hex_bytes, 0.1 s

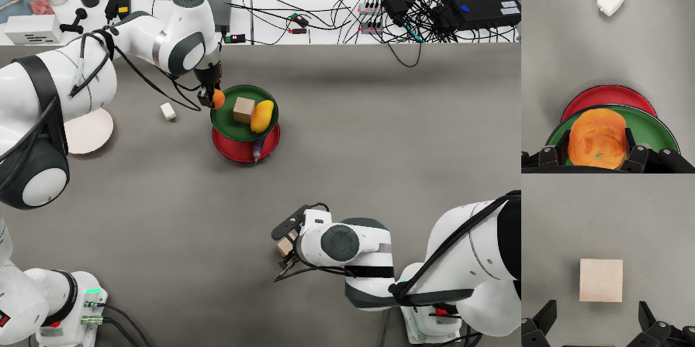R 127 951 166, -11 99 13, 77 0 63, 89. L -128 837 618, 4 100 0, 25 -1 97, 60. Camera 1053, 2 92 39, 100 -2 0

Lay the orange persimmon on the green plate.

8008008008008008000007ED7FA8457FB8077FEC6F
